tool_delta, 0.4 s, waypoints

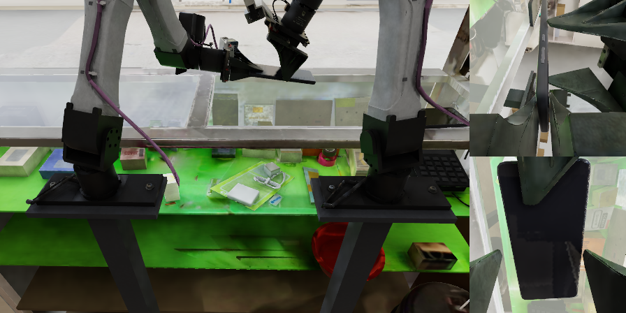R 117 317 750, -46 89 1, 4 1 100, 87. L 53 326 752, 99 14 -2, 14 -99 5, 9. Camera 661, -1 62 78, 100 1 0

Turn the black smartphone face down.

R508498465500500503501 L499506500499498503491
